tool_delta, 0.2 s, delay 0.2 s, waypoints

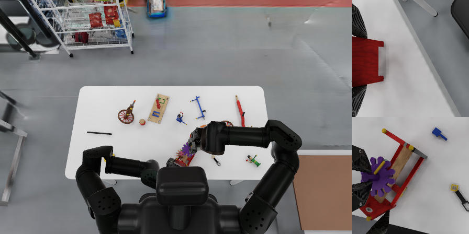R 61 1206 309, -26 97 -2, 7 -1 -100, 16. L 20 1309 244, 26 87 43, -86 0 52, 74. Camera 1346, -1 93 37, 100 1 0

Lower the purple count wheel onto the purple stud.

R500499502500500500484 L500500500500500500460
